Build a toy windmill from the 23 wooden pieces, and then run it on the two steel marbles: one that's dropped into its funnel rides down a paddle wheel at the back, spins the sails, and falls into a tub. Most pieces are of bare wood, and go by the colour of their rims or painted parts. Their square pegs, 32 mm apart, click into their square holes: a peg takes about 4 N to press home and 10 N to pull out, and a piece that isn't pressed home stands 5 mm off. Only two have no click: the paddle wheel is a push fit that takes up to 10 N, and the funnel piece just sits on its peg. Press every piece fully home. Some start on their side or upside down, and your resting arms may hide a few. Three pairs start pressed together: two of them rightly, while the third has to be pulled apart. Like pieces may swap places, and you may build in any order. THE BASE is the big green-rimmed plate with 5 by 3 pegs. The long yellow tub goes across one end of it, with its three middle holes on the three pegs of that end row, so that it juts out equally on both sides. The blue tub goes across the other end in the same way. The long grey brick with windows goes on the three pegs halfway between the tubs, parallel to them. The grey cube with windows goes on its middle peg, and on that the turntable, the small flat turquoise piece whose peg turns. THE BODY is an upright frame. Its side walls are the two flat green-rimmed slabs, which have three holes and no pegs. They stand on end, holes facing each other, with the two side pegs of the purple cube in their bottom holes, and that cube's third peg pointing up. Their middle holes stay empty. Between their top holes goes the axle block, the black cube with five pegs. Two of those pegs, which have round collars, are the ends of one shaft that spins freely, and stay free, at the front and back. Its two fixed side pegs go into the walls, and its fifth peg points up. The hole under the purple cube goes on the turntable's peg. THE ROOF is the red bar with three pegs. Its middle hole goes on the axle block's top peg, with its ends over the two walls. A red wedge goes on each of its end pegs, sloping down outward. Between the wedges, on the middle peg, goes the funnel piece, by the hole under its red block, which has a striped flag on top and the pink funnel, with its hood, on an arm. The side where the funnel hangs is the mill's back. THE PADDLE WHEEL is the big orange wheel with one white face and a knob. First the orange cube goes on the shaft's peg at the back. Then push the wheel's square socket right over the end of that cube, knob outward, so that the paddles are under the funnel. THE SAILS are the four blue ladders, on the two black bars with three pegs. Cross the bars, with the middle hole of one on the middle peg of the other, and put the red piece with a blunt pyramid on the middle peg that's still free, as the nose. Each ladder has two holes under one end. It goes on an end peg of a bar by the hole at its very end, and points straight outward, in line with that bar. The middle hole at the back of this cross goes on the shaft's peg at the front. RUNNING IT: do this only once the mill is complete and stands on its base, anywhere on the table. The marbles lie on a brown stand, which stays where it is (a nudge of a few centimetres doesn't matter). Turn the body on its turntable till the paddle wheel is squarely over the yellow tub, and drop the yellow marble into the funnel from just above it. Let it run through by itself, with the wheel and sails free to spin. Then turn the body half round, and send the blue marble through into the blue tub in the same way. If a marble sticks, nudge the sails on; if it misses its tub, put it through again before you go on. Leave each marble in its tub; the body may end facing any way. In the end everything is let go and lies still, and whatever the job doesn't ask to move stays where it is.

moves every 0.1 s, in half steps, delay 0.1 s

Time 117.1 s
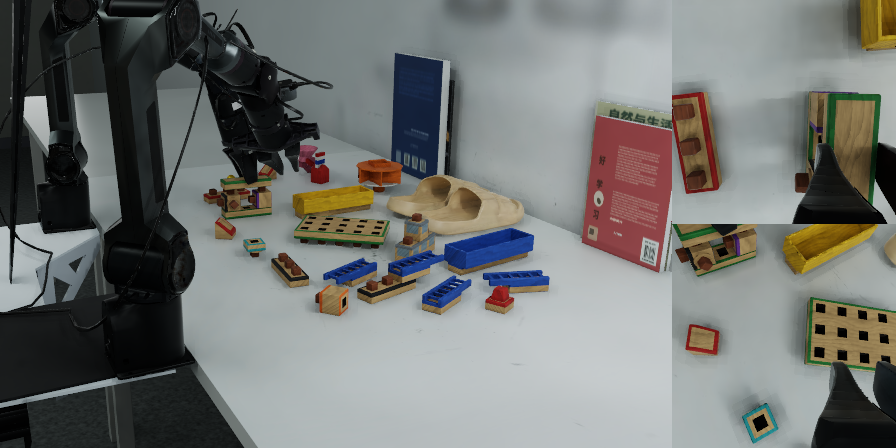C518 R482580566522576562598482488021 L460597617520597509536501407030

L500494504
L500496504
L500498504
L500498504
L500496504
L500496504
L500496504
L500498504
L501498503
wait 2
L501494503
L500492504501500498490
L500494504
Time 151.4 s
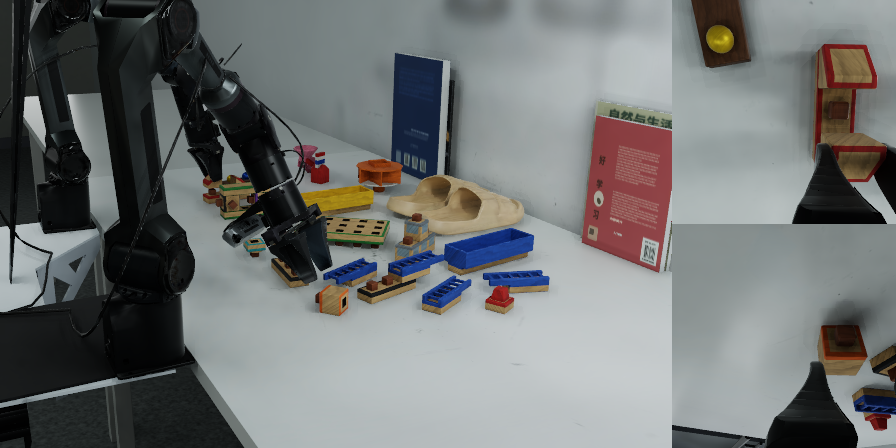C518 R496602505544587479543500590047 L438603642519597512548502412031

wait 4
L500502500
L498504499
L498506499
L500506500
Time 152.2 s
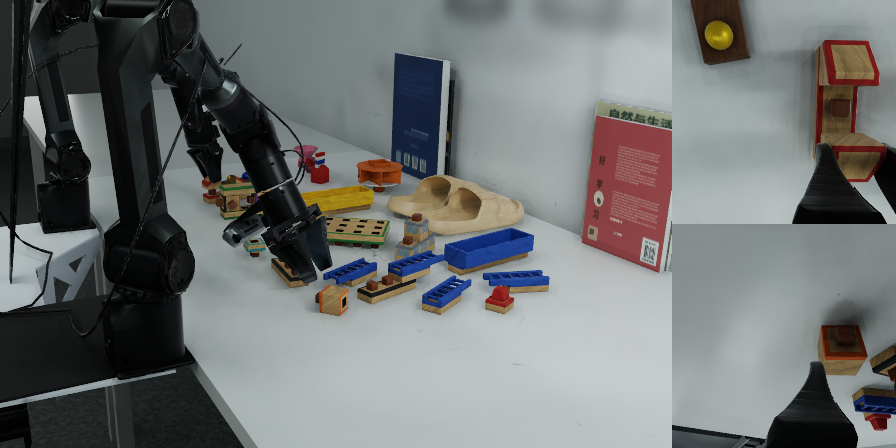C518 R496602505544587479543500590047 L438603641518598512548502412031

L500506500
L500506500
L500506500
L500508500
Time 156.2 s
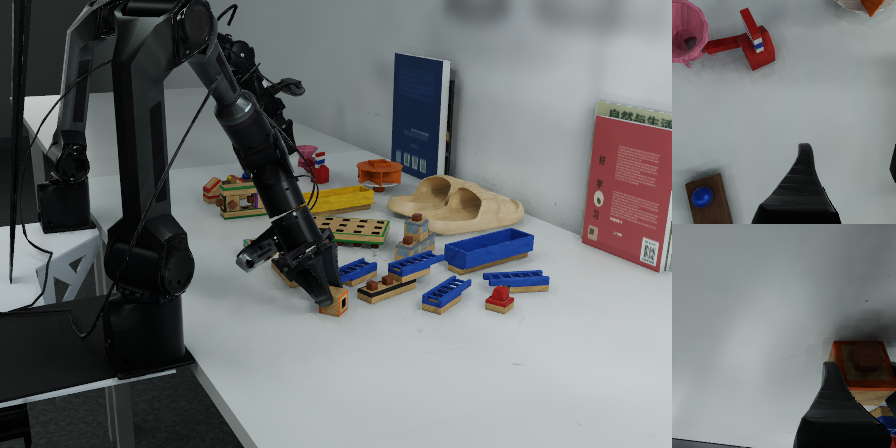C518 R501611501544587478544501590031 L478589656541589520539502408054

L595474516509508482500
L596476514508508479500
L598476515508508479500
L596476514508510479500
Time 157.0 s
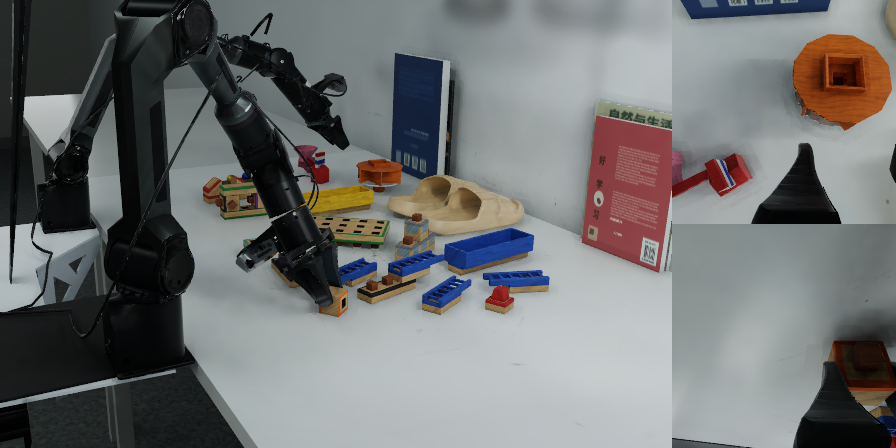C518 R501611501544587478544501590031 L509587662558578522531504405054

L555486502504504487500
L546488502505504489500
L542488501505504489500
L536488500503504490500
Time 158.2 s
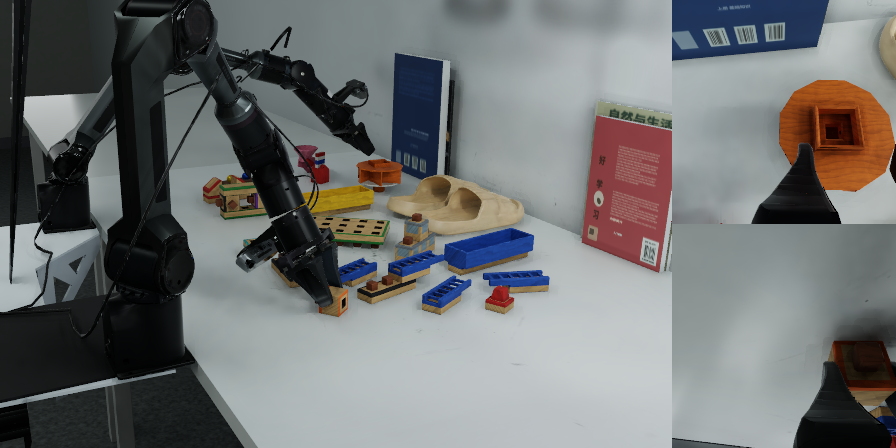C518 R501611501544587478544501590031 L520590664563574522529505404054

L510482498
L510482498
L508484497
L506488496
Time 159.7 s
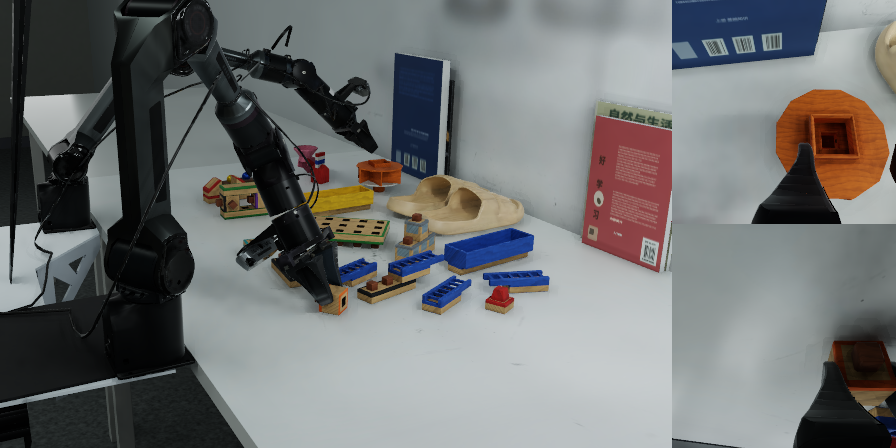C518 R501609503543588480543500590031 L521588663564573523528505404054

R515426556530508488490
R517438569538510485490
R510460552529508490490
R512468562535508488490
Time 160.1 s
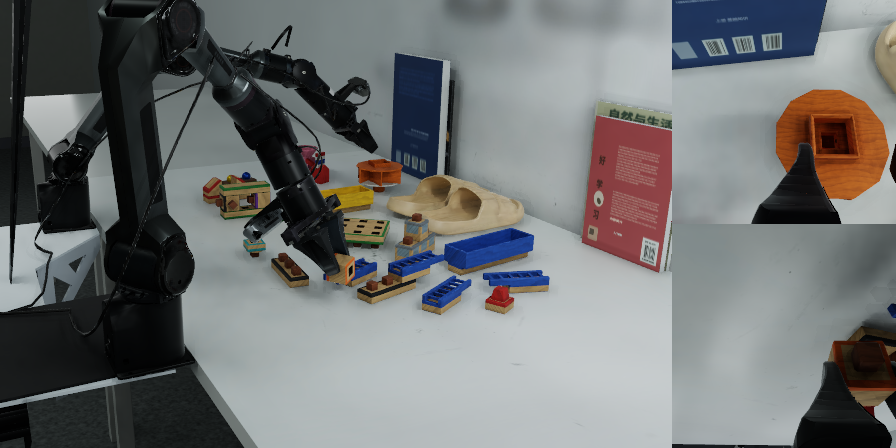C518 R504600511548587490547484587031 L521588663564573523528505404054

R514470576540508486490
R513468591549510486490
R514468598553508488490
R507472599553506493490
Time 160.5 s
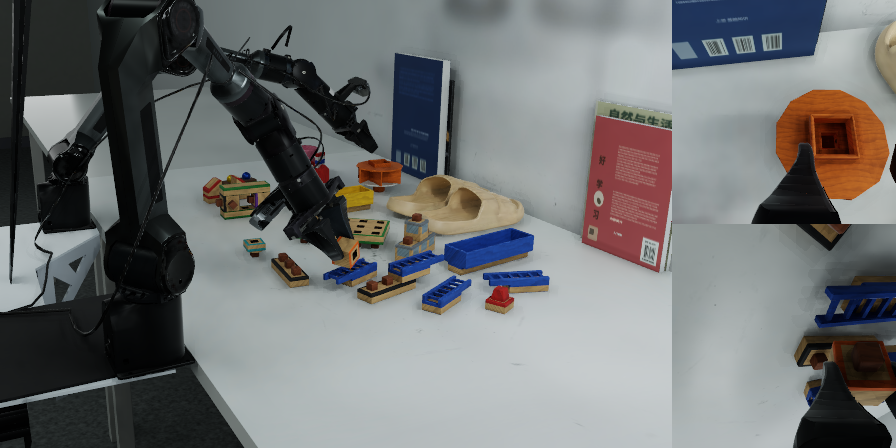C518 R505597523553585507549463579031 L521588663564573523528505404054

R502474599551506496490
R495476600551504501490
R488476601552504503490
R479476601552502508490
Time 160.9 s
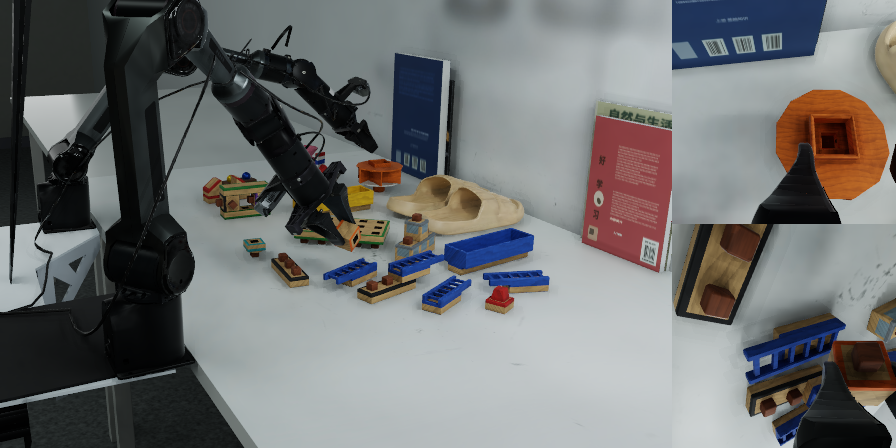C518 R505596537553580527552444565031 L521588663564573523528505404054

R473476600552500512490
R464476596550498516490
R458476593548496519490
R450478589546496525490
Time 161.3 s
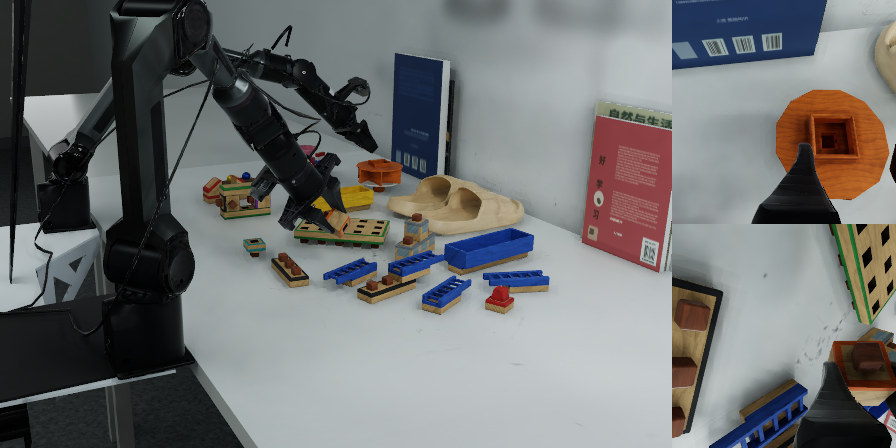C518 R500596551546575547557434549031 L521588663564573523528505404054

R443478588544494528490
R437480583540494531490
R432480578539494535490
R428482569534494539490
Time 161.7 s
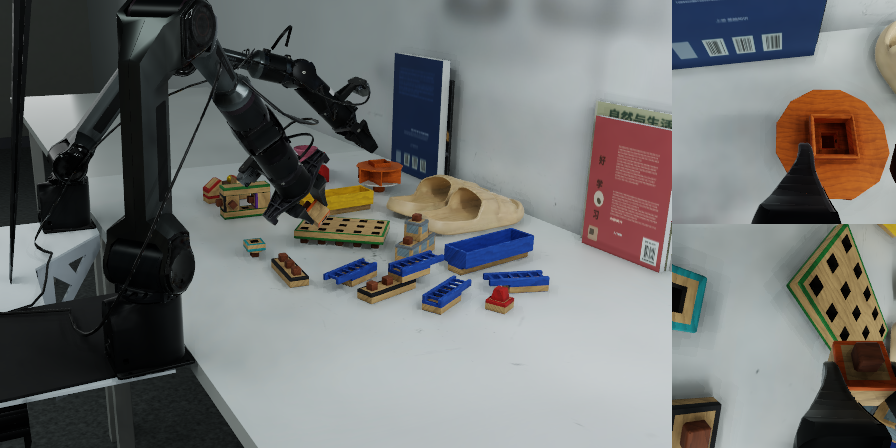C518 R491596563532571563566436538031 L521588663564573523528505404054

R423482565532492543490
R418482558527488545490
R415482554525488544490
R413484546520488546490
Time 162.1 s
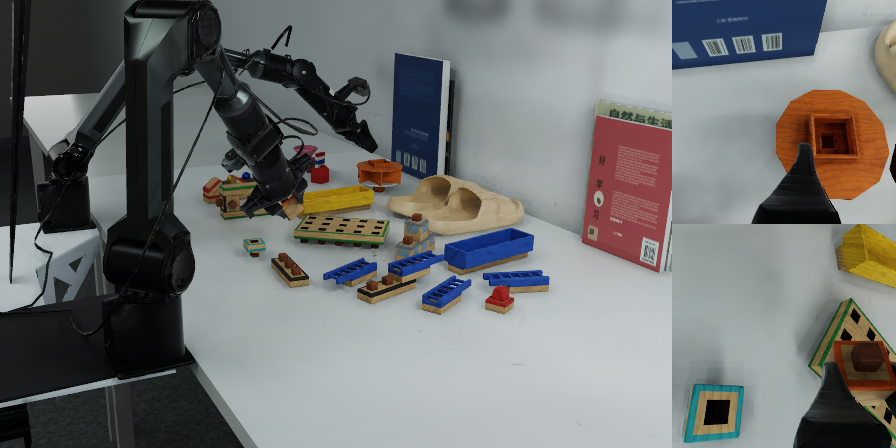C518 R479597572513566574580449532031 L521588663564573523528505404054

R413484542518488545490
R412486534513488546490
R412486530511486546490
R411488523508486546490
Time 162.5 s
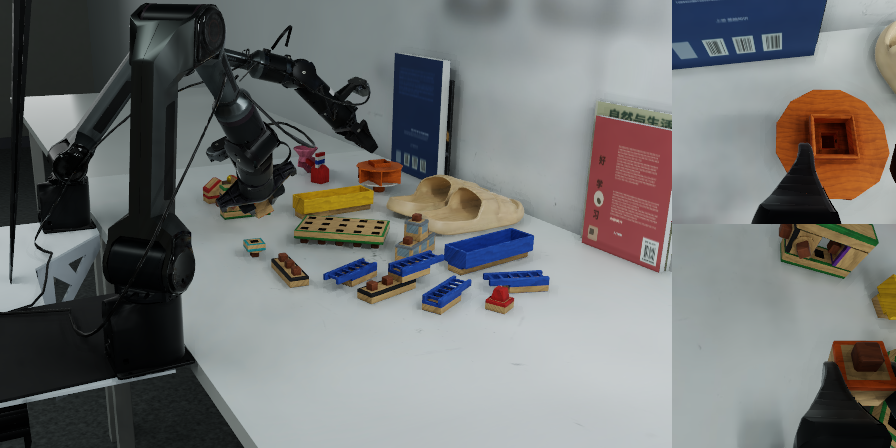C518 R465598577492562578589469534031 L521588663564573523528505404054

R411488518507486546490
R415496514505486545490
R425502512505486540490
R441502511505490531490
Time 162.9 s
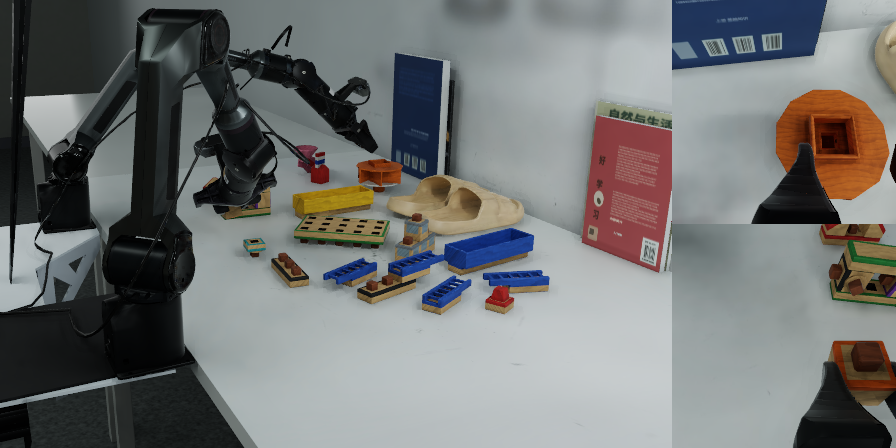C518 R451601578471557577591491541031 L521588663564573523528505404054

R460506509505494522490
R473510509505498516490
R480512508505500512490
R483510507506500510490
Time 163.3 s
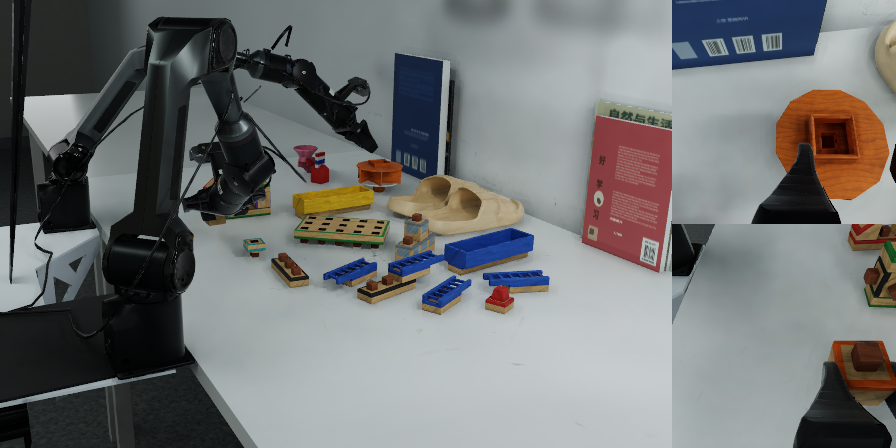C518 R446605579463553576590501543031 L521588663564573523528505404054

R485506508505500507490
R488498505504500504490
R491498505
R493500505
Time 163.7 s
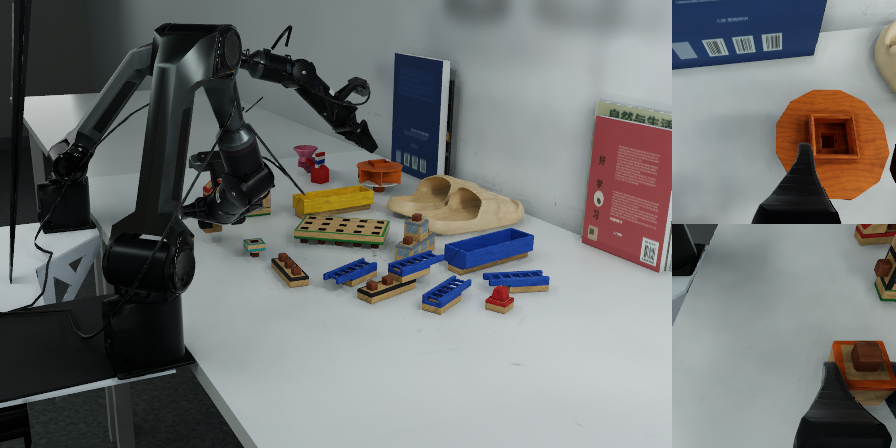C518 R445607579462552577590503543031 L521588663564573523528505404054

R494504504
R496504504
R496496504
R496492504
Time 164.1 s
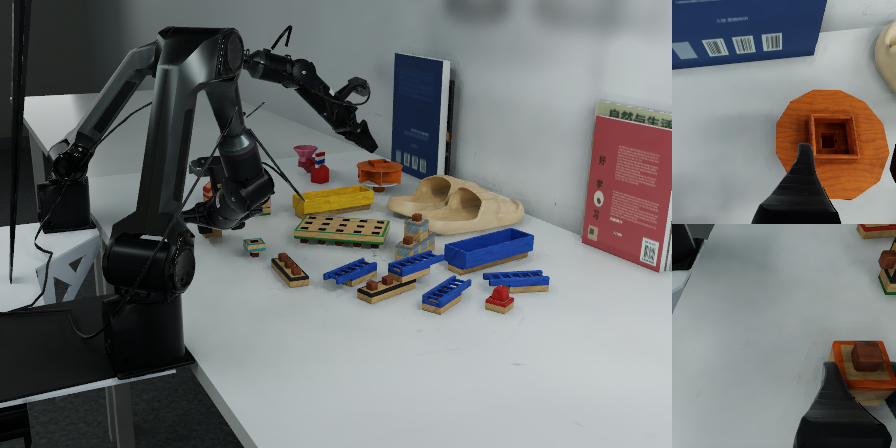C518 R445610579462552577590503543031 L521588663564573523528505404054

R496488504
R496488504
R496488504
R496488504
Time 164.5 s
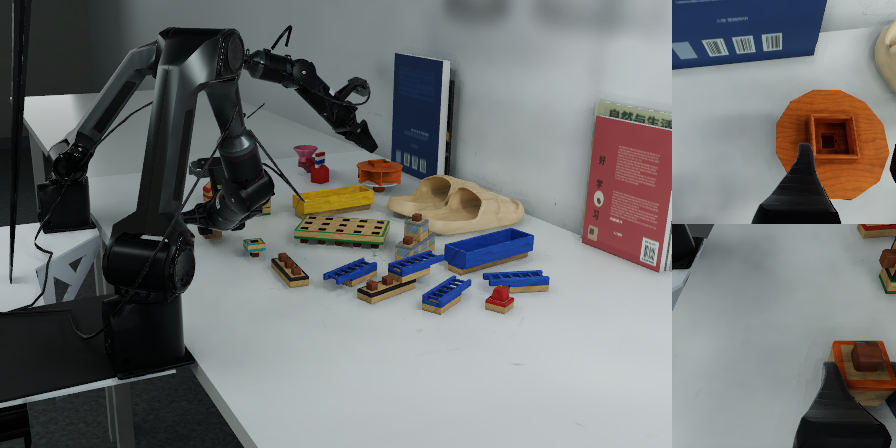C518 R445610579462552577590503543031 L521588663564573523528505404054

R496490504
R496490503
R499492502
R499492502
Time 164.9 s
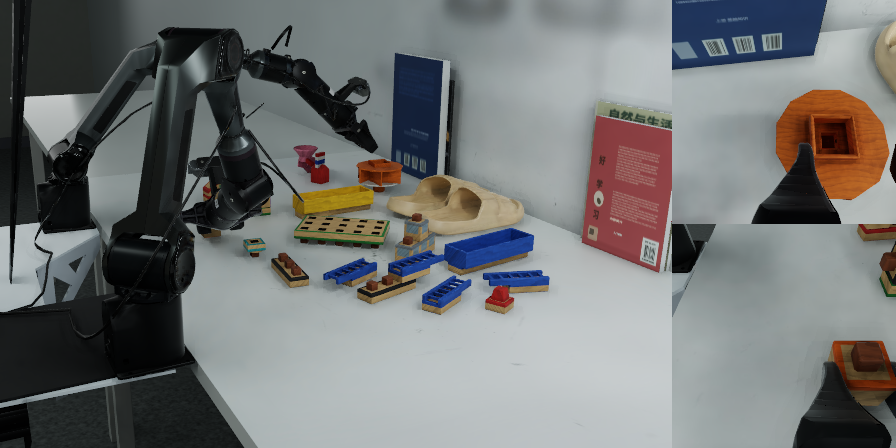C518 R444609580462551577590504543031 L521588663564573523528505404054

R499494502
R499496502
hold
hold
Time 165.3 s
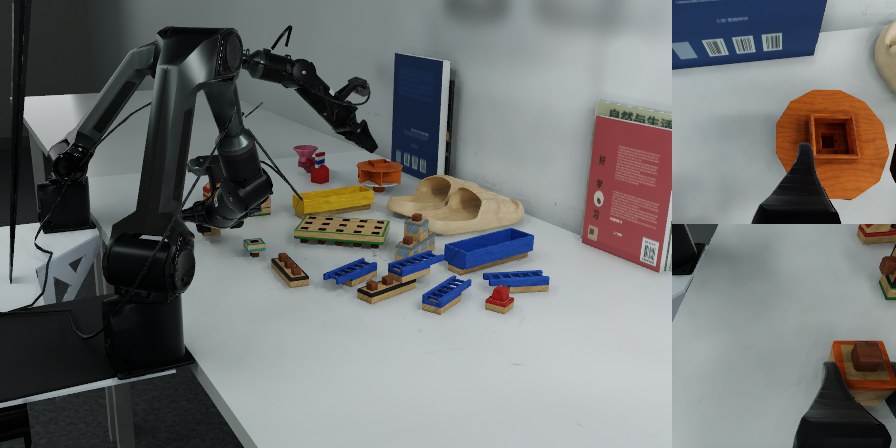C518 R444609580462550577590503543031 L521588663564573523528505404054

hold
R500504500
R500510500502500501490
R500514500
R498520499
R501522498
R500520496
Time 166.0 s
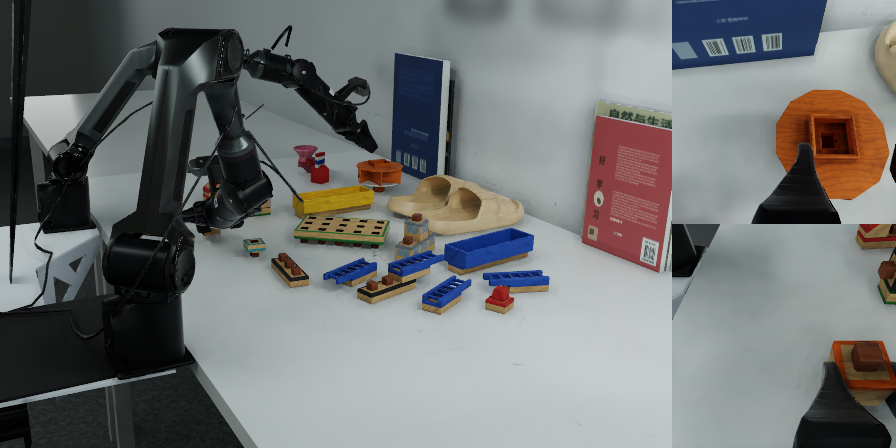C518 R444609581462549579590502543031 L521588663564573523528505404054

R500516496
R500514496
R499514497
R501514498
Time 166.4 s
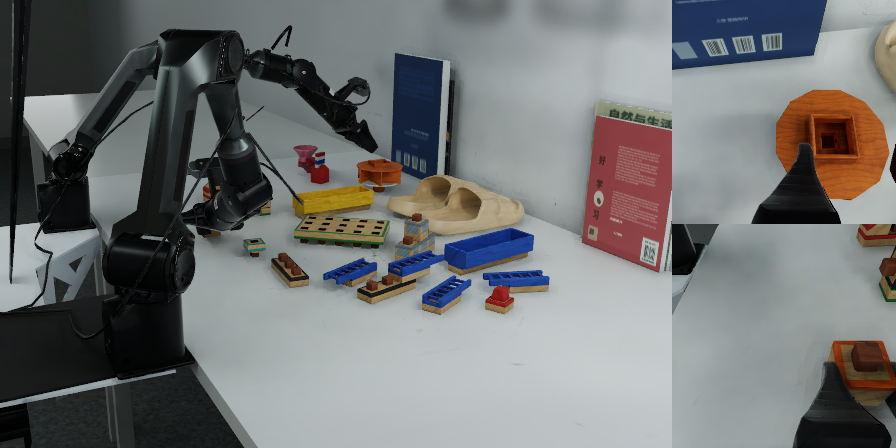C518 R444610580462549578590502543031 L521588663564573523528505404054

R501512498
R501506498
hold
hold
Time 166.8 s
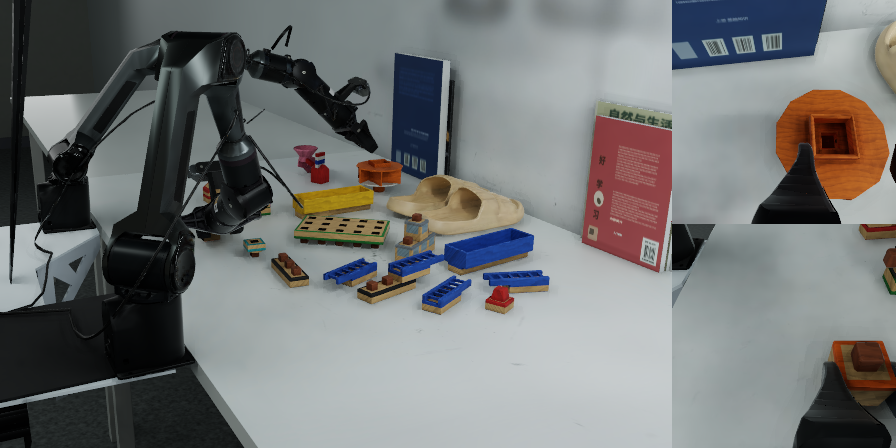C518 R444611580461549578590503543031 L521588663564573523528505404054

hold
R500500500500500500514 L513516504
R500500500500500500509 L527530509
R500500500500500500507 L533540510
L531548509498498504500
R504486493 L523542507
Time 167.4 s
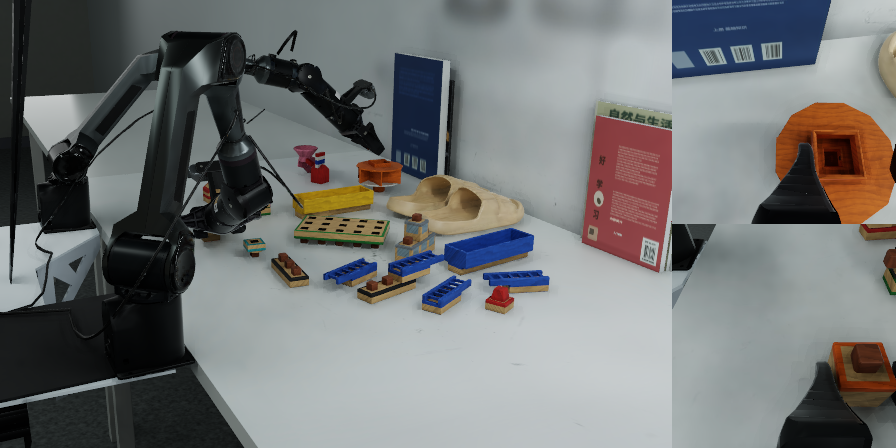C518 R444611580461549578590503543040 L527591665566572523529505404054

R506470487 L516534503
R510450480499502502500 L510526503
R517436475497504505500 L506522501
R524446478494514517500 L502520501
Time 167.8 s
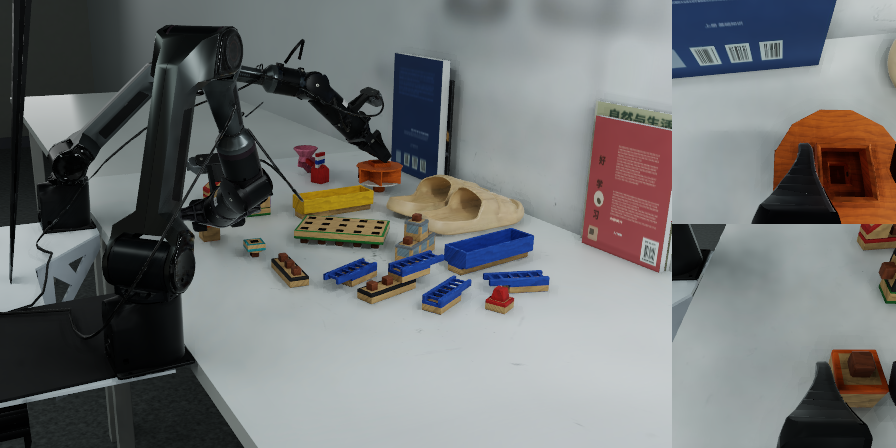C518 R444604578461548578590505542040 L529594666565572524530505405054

R527458482491520527500 L498518499
R529470487490526533500 L496516498
R527472491493528537500 L496514498
R524472492494528539500 L496514498498500504460
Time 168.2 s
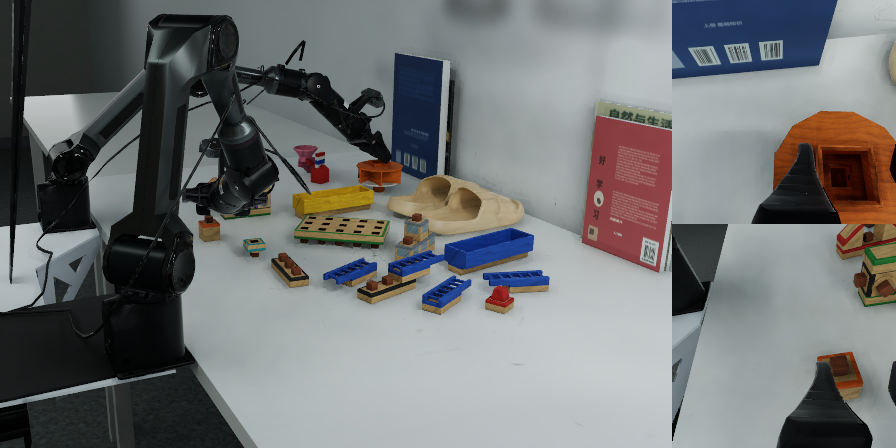C518 R448600575463546581593522530040 L529594666565572524530505405054

R527470495496528540500 L496516498498500504460
R529470496496530540500 L498514499499500502460
R528470498498530541500 L498512499499500502479
R529470496498528541500 L498510499
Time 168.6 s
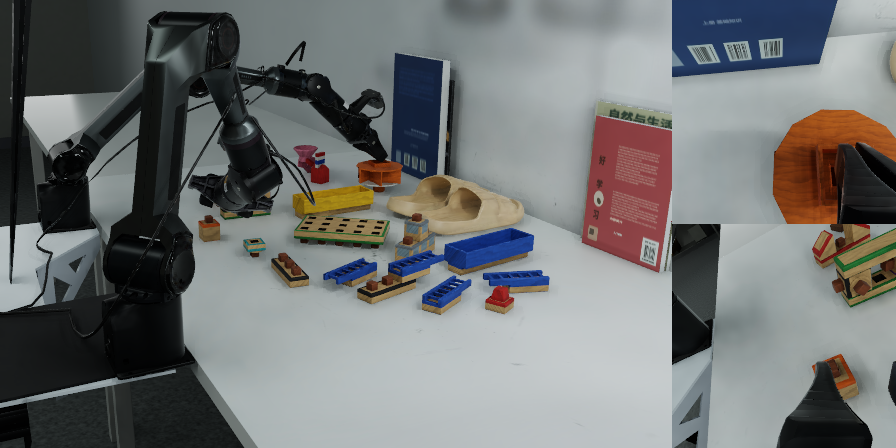C518 R451597574466541585589544514040 L529595666565572524530505405000

R530470497498528541500 L498508499
R532470498499528542500 L498504499
R533470496499528542500
R533470496502528541500
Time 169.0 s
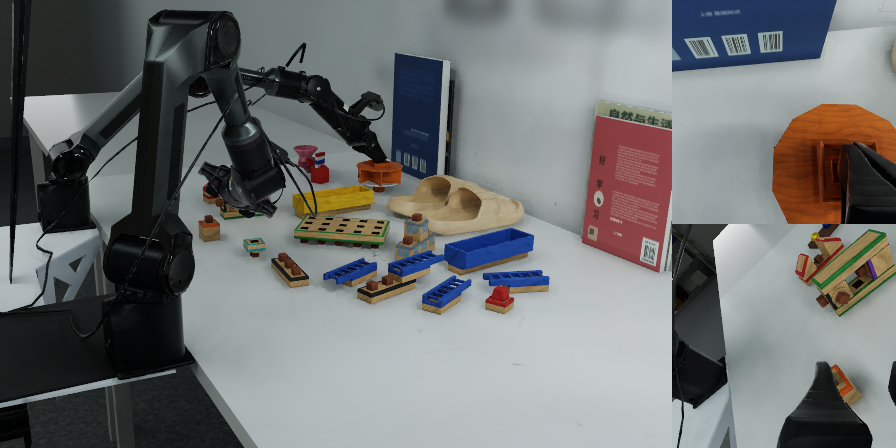C518 R454594573470536589577563500040 L529596666564573523530504405000

R534470494502528541500
R534470494502528541500
R534470494502528541500 L502496501
R536470495504526542500 L502496501
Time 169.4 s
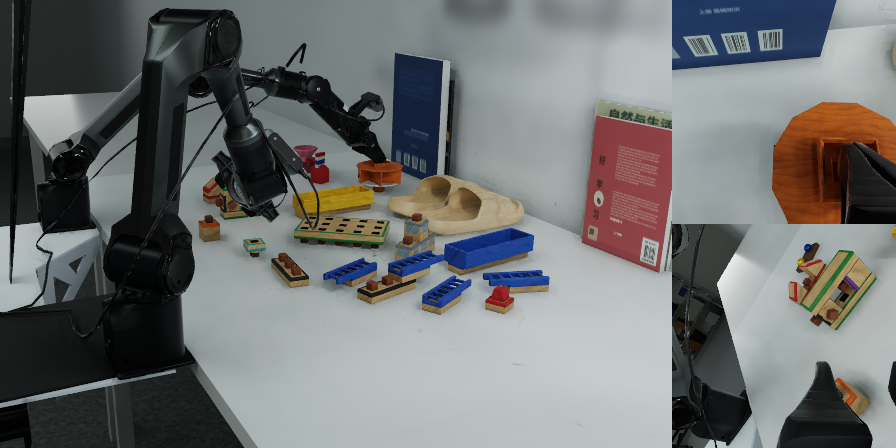C518 R458591573477530593560579489040 L529596666564573523530504405000

R537472494506526543500
R538472492506526543500
R538472492506526543500
R539470493506526541500
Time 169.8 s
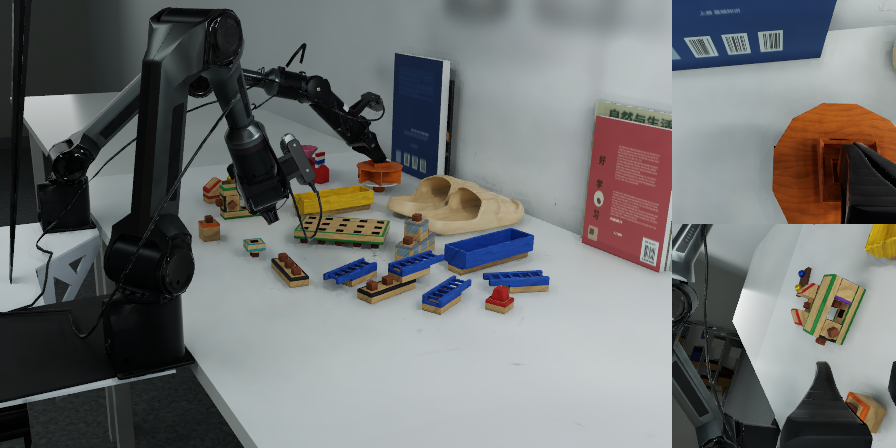C518 R462588572483525595540590484040 L529596666564573523530504405000

R539470493508526542500
R541470494508526542500
R539472493510522538500
R529476494508516529500
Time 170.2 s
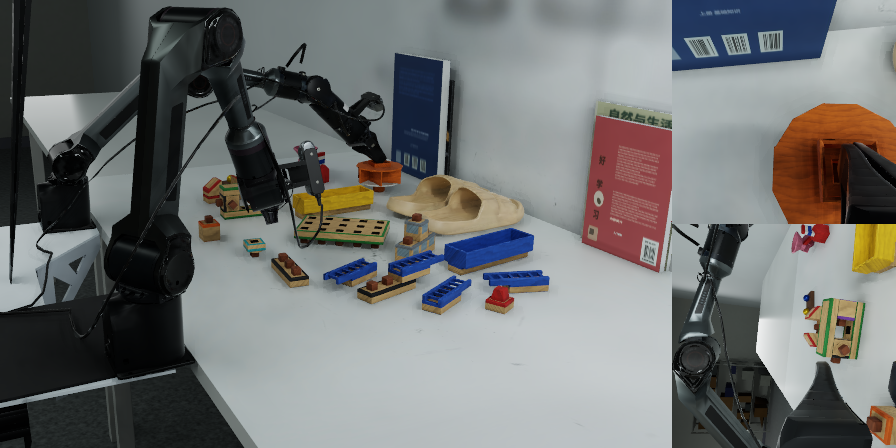C518 R468585571493519598513598482040 L529596666564573523530504405000

R524480501507514521500
R522484506506512519500
R517486506505510516500
R511490510505506509500
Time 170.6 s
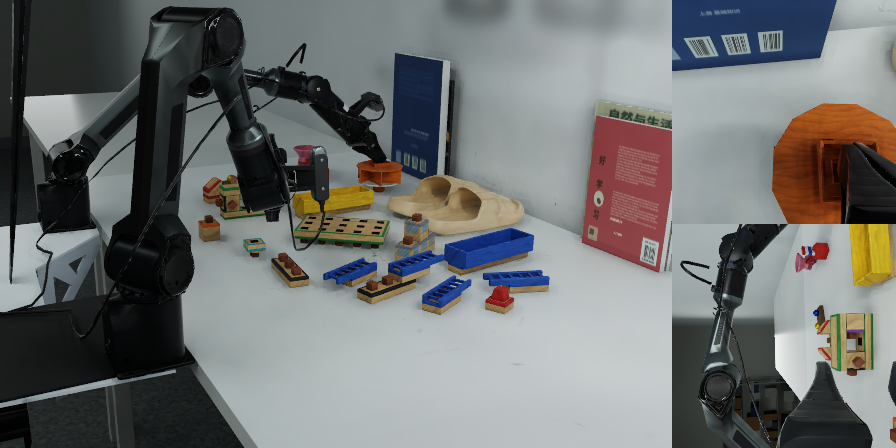C518 R472583571498515599500599485040 L529596666564573523530504405000

R505492516504502504500
R505494521
R503494521
R502492514
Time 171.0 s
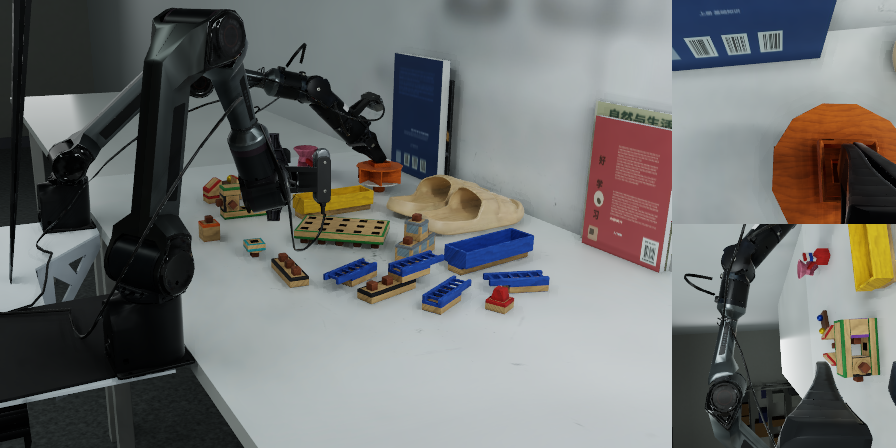C518 R473583573499514599498599486040 L529596666564573523530504405000

R502492510
R501492507
R501494507
R502494505
R504494506
R502494505
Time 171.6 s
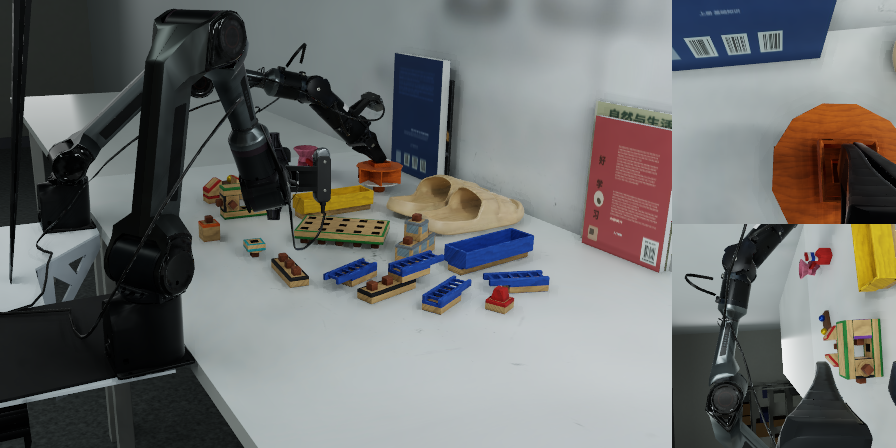C518 R473583574499514599498599486040 L529596666564573523530504405000

R501498503
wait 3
L500492500
L500484500
L498480499
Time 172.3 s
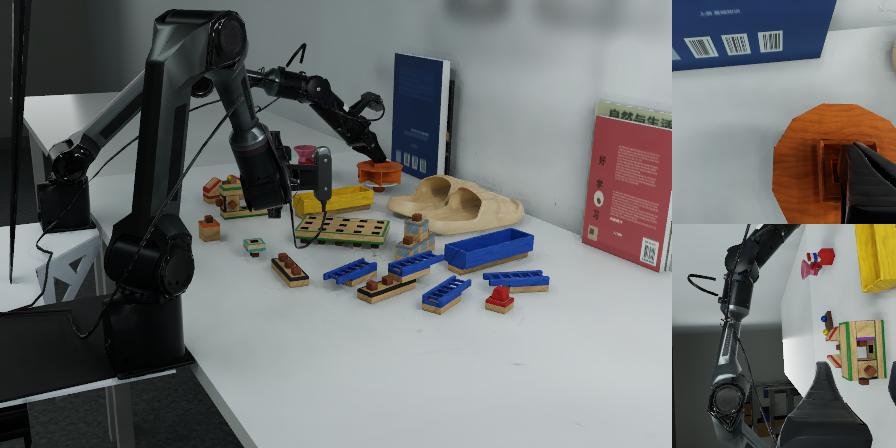C518 R473582574499513599498599487040 L529596666565573523530504405000

L498480499
L496486498
L496488498
L496494498
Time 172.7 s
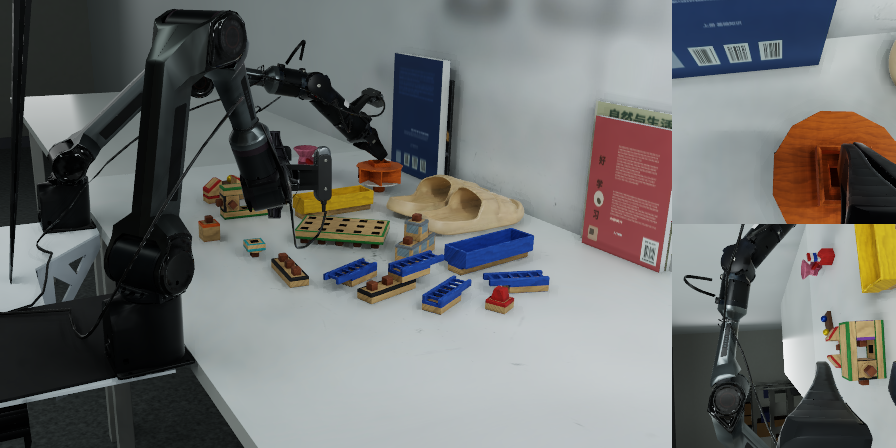C518 R473582574499513599498599487040 L529594666565572524529505405000

L496492498
L496492498
L496494498
L498494499
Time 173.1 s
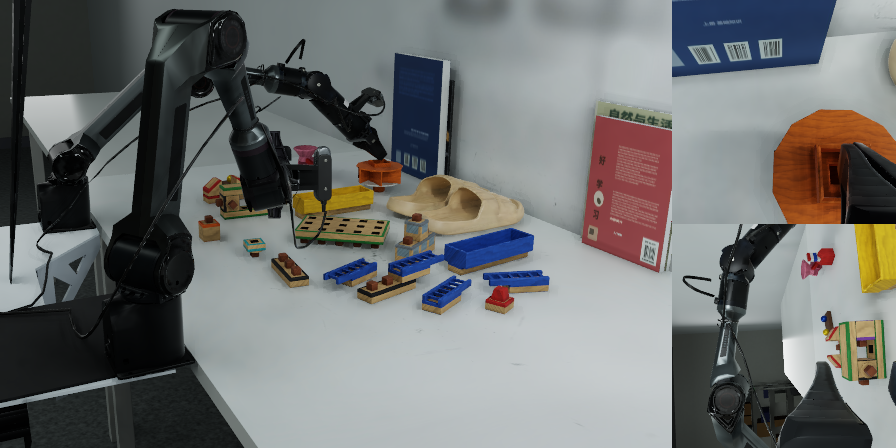C518 R473582574499513599498599487040 L529594666564573523530504405000

hold
hold
hold
hold
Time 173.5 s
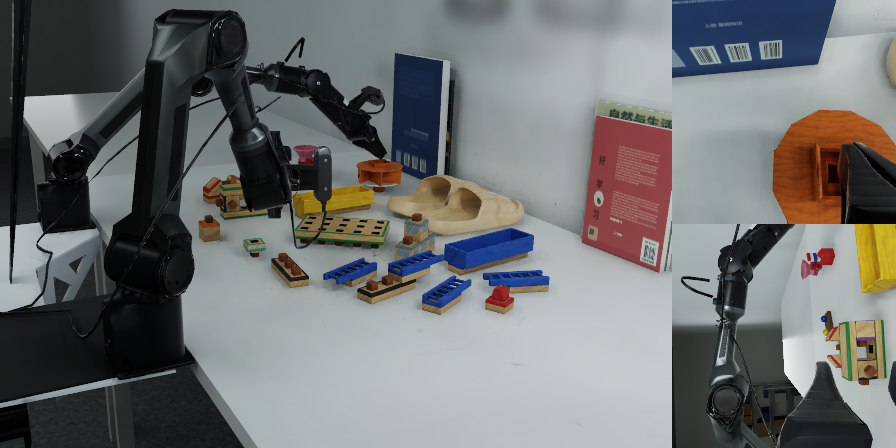C518 R473582574499513599498599487040 L529593666564573523530504405000

L499500502500500500540
L500500500500500500540
L500500500500500500540
L500500500500500500521
L500500500500500500507
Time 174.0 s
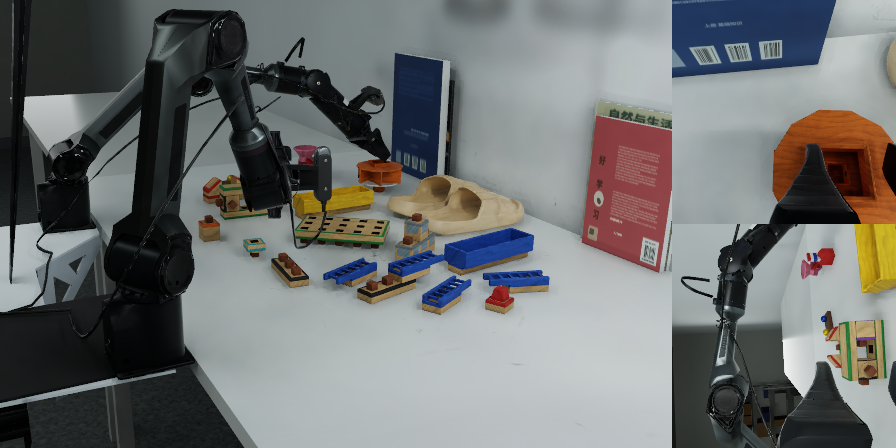C518 R473582574499513599498599487040 L529593666564573523530504405050

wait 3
L500506500
L500512500
L499512502
L500516500
L501520503
L501518503
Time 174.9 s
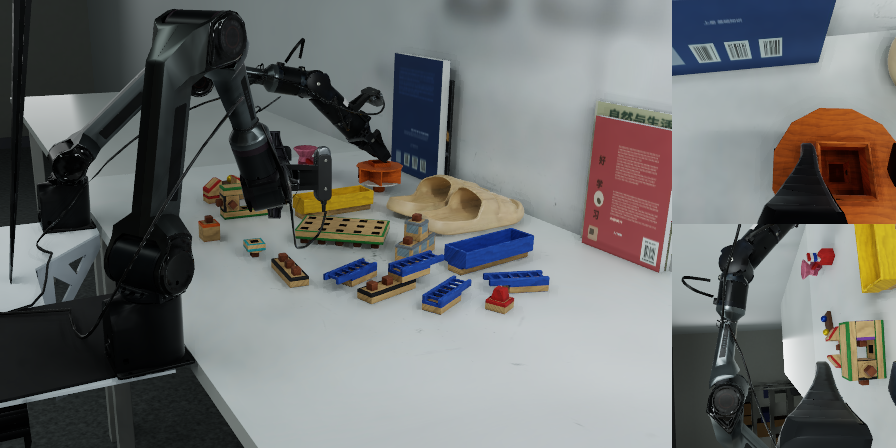C518 R473582574499513599498599487040 L529594666564573523530504405050

L501518503
L502516501
L502516501
L500516500
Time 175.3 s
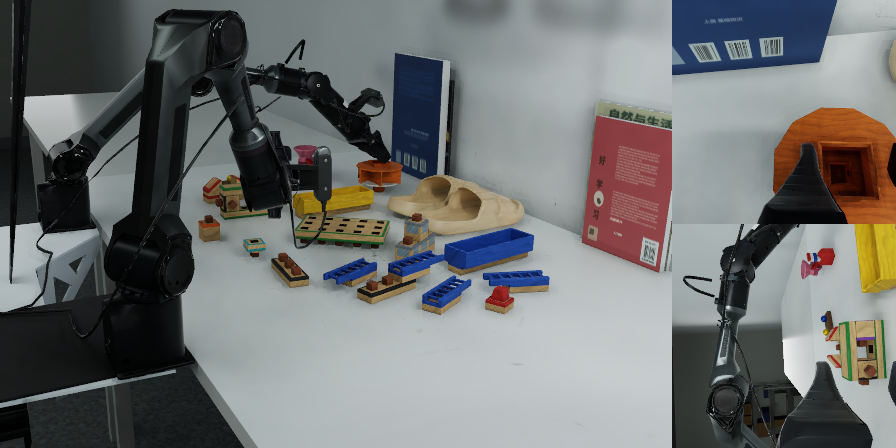C518 R473582574499513599498599487040 L529594666564573524530504405050

L500516500
L500512500
L500508500
L500508500
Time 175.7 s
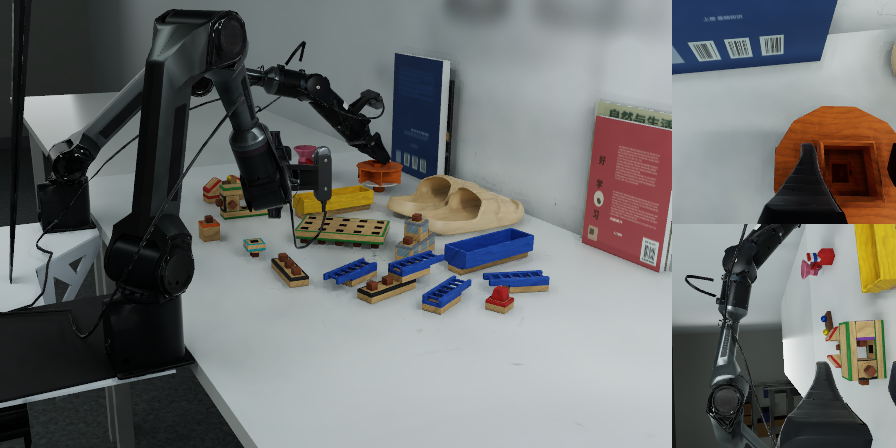C518 R473582574499513599498599487040 L529595666565573524530505405050

L500506500
L500506500
L500504500
hold
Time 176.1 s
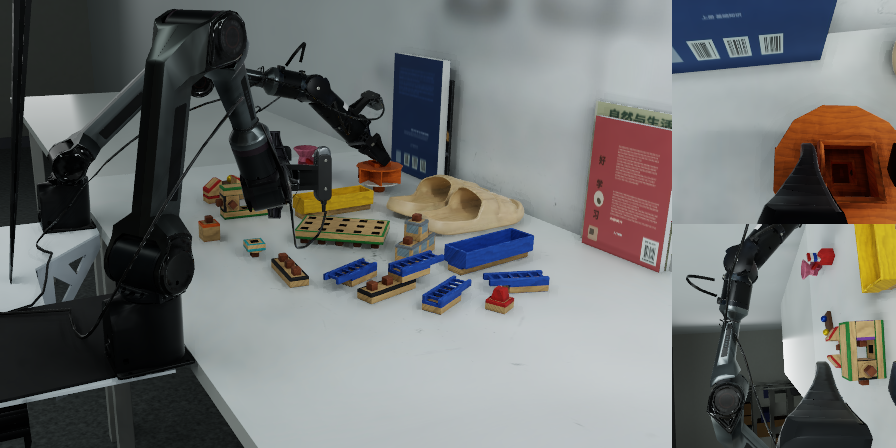C518 R473582574499513599498599487040 L529596666564573524530505405050

hold
hold
hold
L500502500
L500504500
L500504500
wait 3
L500502500500500500460
L500502500500500500460
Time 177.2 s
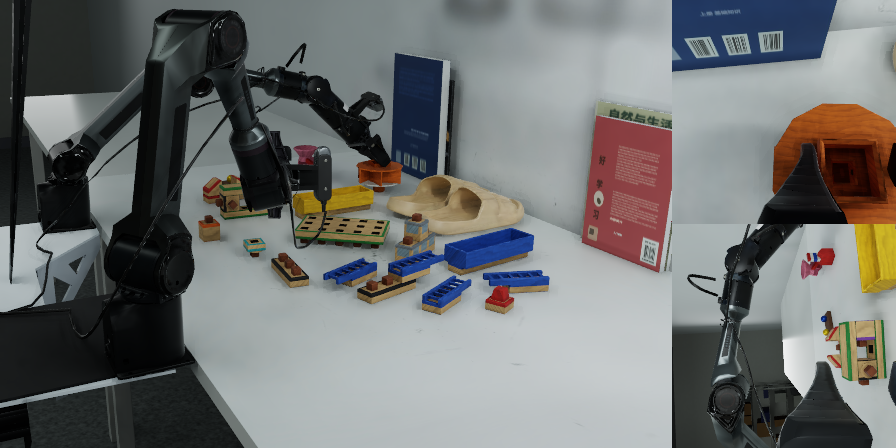C518 R473582574499513599498599487040 L529596666564573524530505405044

L500500500500500500462
L500500500500500500462
L500500500500500500462
hold
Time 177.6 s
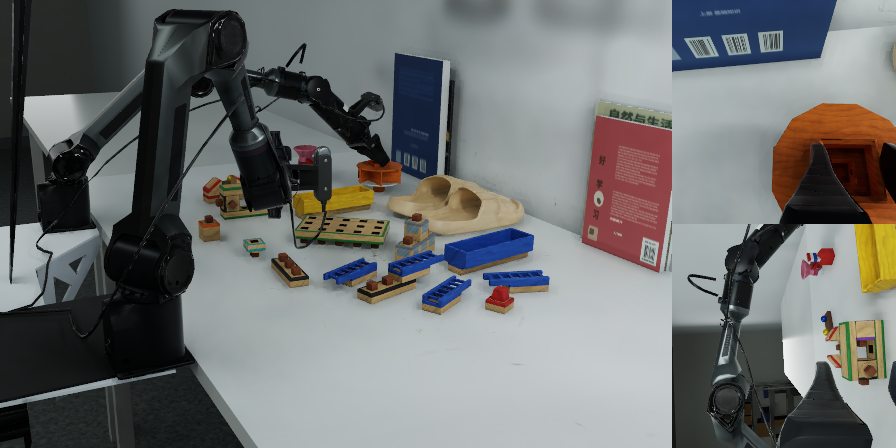C518 R473582574499513599498599487040 L529596666564573523530505405038

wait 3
L500484500
L498468499
L488454488488496501490
L478440478479492501490
L467426464469488500490
L459410456461486498490
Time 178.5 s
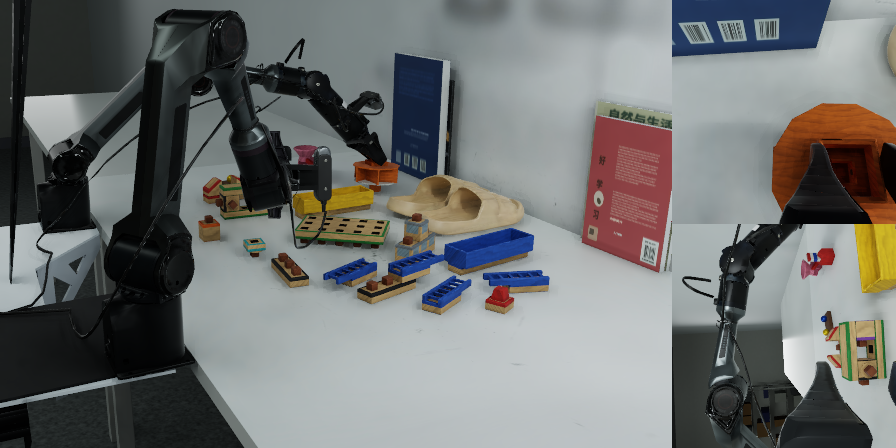C518 R473582574499513599498599487040 L526593663561577518532497405038

L451412445456484498490
L446422438453484501490
L442436436452484503490
L442444436451486505490
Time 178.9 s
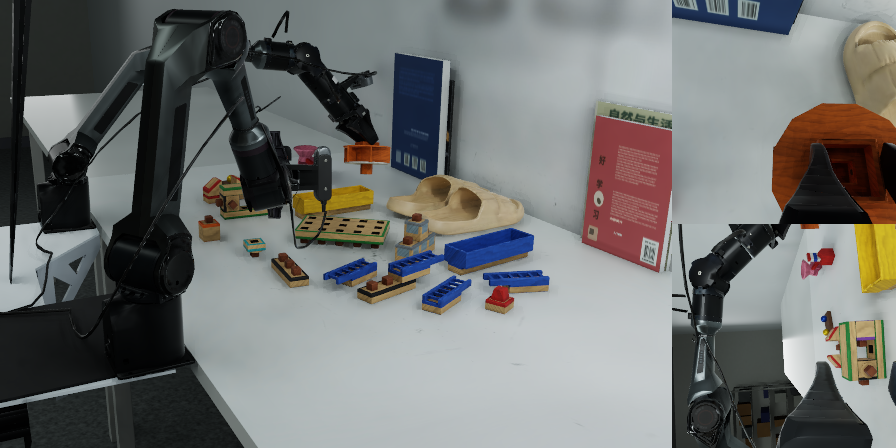C518 R473582574499513599498599487040 L519582653560580504540475412038

L459458457467490504490
L459462457467492504490
L451464449462490504490
L443466439455488505490
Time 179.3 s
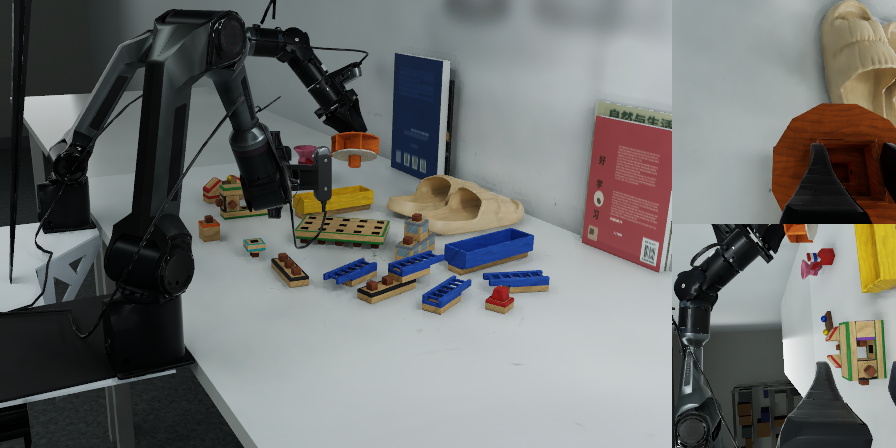C518 R473582574499513599498599487040 L513579646557582493545462419038

L442466431451488505490
L444472432452488503490
L444476432451486505490
L444480432453486506490
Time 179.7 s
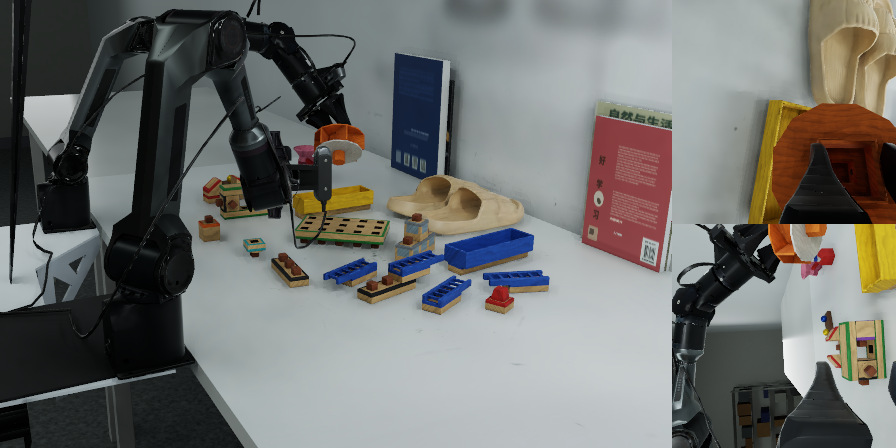C518 R473582574499513599498599487040 L503577634556579475553443438038

L443482434453486506490
L444488432451488505490
L446492433451488505490
L447496431451490505490
